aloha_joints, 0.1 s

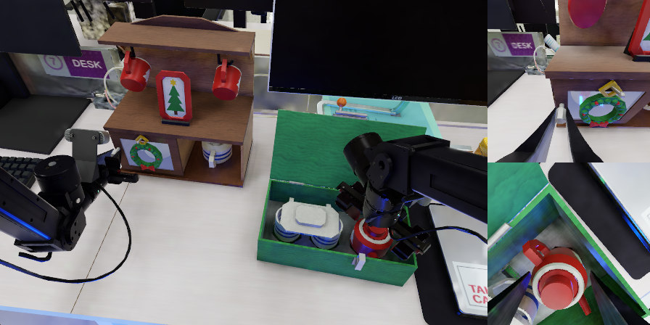R joints 21 106 75 -52 15 65, 353 -210 56, 20 -19 -96, -70 -71 -1, 82. L joints 8 112 36 63 11 2, 469 341 81, 98 -4 -21, -4 -100 0, 16. Camera -17 -6 607, 68 8 -72, 12 -99 0
[0.143, 1.958, 0.637, 1.103, 0.186, 0.033, 0.18, 0.374, 1.842, 1.309, -0.907, 0.256, 1.135, 0.94]

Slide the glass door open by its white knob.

[0.143, 1.958, 0.637, 1.103, 0.186, 0.033, 0.01, 0.374, 1.848, 1.298, -0.889, 0.254, 1.129, 0.95]
